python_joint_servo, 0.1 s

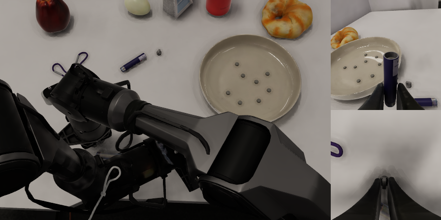R joints 65 147 -125 -2 67 31, 234 161 19, 3 7 -100, 54 -84 -4, 6. L joints -62 118 -30 -3 -67 15, 229 -54 88, 53 -79 -31, -85 -50 -20, 11. Camera -9 -8 715, 41 5 -91, 7 -100 -2
right.servo_j([1.127, 2.563, -2.178, -0.031, 1.169, 0.545])
right.gripper.move(0.006)
left.servo_j([-1.080, 2.054, -0.523, -0.056, -1.161, 0.262])
left.gripper.move(0.011)

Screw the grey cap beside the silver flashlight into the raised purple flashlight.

right.gripper.move(0.000)
left.gripper.move(0.000)
